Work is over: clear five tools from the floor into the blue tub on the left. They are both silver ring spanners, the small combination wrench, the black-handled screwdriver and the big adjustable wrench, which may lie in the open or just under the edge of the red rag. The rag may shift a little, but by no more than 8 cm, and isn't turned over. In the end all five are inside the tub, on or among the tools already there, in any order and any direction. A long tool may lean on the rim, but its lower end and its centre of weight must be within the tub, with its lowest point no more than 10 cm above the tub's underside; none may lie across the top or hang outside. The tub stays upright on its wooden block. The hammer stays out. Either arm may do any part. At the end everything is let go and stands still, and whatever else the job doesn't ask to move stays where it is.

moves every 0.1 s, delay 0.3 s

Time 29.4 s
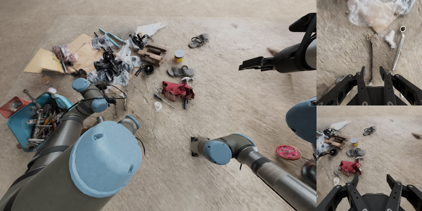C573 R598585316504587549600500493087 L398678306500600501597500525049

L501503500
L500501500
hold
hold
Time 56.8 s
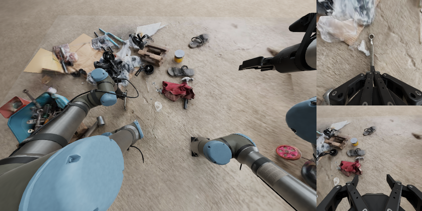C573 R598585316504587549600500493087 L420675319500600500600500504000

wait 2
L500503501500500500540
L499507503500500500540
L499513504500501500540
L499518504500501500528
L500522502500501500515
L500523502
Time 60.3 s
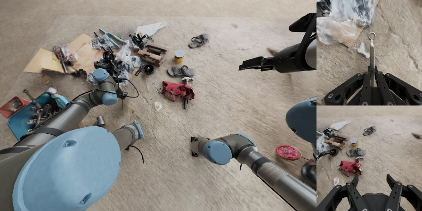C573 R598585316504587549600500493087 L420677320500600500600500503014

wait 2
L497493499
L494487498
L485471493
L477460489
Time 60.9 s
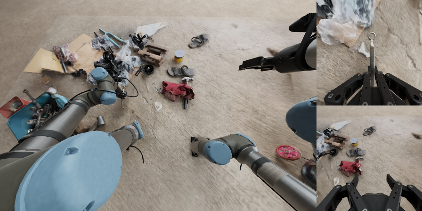C573 R598585316504587549600500493087 L419675320500600500600500503014

L463448482501495500490
L455446478501490500490
L447446474501482500490
L445448473500479500490
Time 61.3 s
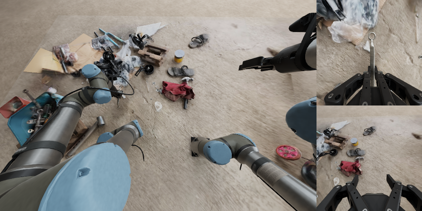C573 R598585316504587549600500493087 L412663317500600500600500504014

L442452471500473500490
L441454471500471500490
L438460469500465500490
L436463468500463500490
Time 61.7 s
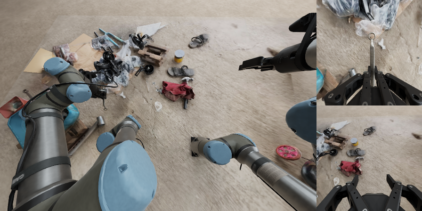C573 R598585316504587549600500493087 L392644307500600500596500528014

L434471466500459500490
L433474466500458500490
L431481466500456500490
L430484465500456500490
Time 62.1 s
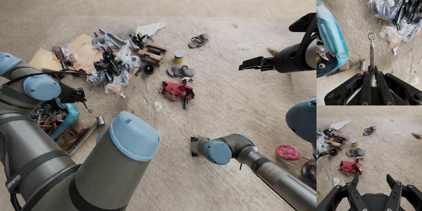C573 R598585316504587549600500493087 L367630295500600500569500572014

L429491465500459500490
L429494464500462500490
L428499465500467500490
L428501464500471500490
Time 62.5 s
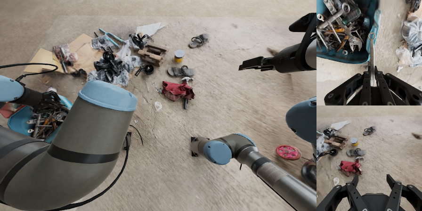C573 R598585316504587549600500493087 L345625284500600500528500596014

L431509466500482500490
L435516467500489500490
L449529475500497500490
L461537481
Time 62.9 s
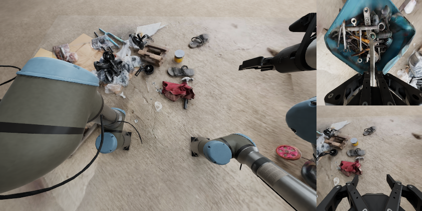C573 R598585316504587549600500493087 L319625271500600500492500600014

L479541490
L489541494
L498532498
L499526499
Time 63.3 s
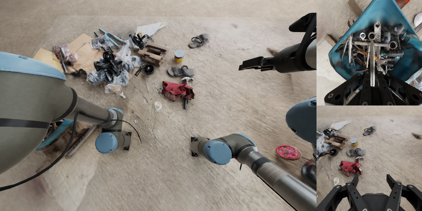C573 R598585316504587549600500493087 L303637264500600500489500599014

L500516500
L500512500
L501505500500500500518
L501502500500500500518
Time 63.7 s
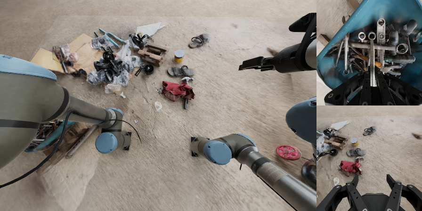C573 R598585316504587549600500493087 L303647264500600500489500599014

L500500500500500500518
L500500500500500500509
hold
hold
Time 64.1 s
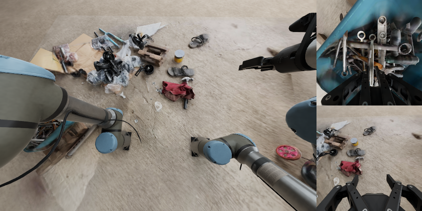C573 R598585316504587549600500493087 L303648264500600500489500599032

hold
hold
L500494500
L500487500
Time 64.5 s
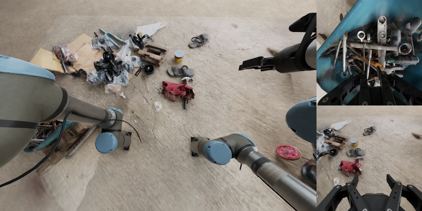C573 R598585316504587549600500493087 L303648264500600500489500599031

L500470500
L500458500
L504444500500500500540
L509439501500500500540
L518443502500500500540
L524453503500500501540
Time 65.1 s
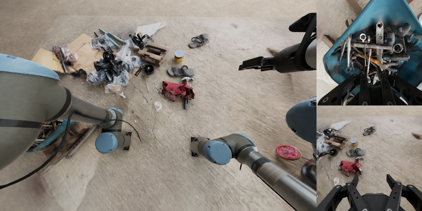C573 R598585316504587549600500493087 L303635264500600500489500599032

L524470503500500500529
L518481503500500500517
L509492502500500500505
L504496501
